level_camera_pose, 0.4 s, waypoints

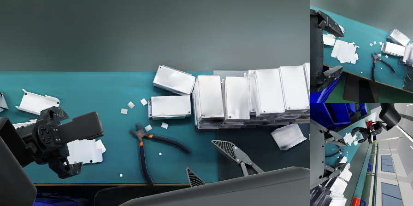R 96 655 43, -69 32 65, 69 2 72, 71. L -194 772 83, 13 98 13, 31 8 -95, 108. Camera 836, 0 97 22, 100 0 0
R524664261431532565569502572071 L451693271513598513531508405108

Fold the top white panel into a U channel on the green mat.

R511675256426527562564500577070 L453701271503600502513502401108
